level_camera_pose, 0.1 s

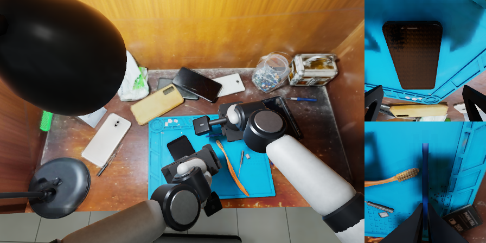R 131 579 195, 0 100 0, -17 0 99, 5. L 7 562 94, -16 94 29, -88 -1 -47, 89. Camera 635, -1 93 37, 100 1 0
R533645299500600500483500599005 L502641273484594529412499453089

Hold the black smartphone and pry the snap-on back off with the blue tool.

R533645299500600500483500599001 L503641275484594529412500453089
